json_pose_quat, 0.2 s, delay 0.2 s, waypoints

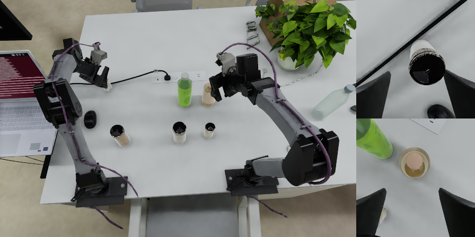R 340 -207 172, 65 38 -66, 50 -87 0, 87. L 499 359 66, 37 -30 -88, -57 -82 4, 86. Camera -149 -9 853, 47 -1 -88, -6 -100 -2
{"right": {"position": [0.340, -0.207, 0.172], "rotation": [0.107, -0.880, -0.236, -0.399], "gripper": 0.087}, "left": {"position": [0.499, 0.359, 0.066], "rotation": [0.092, 0.926, -0.286, 0.227], "gripper": 0.086}}

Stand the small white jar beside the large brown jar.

{"right": {"position": [0.339, -0.206, 0.171], "rotation": [0.104, -0.881, -0.231, -0.399]}, "left": {"position": [0.499, 0.347, 0.058], "rotation": [0.082, 0.924, -0.289, 0.237], "gripper": 0.087}}
